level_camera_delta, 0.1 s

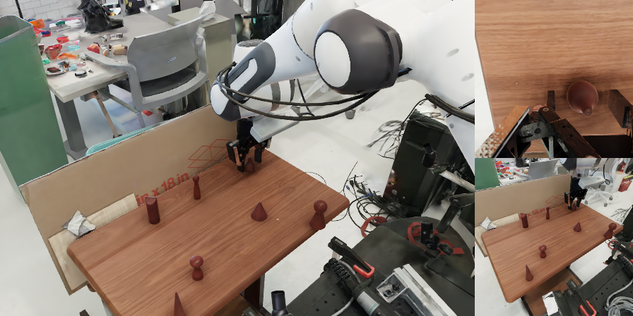R 33 696 899, 0 100 0, -76 0 -65, 59. Camera 713, 0 60 80, 100 0 0

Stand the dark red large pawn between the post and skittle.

R505495493500500500499
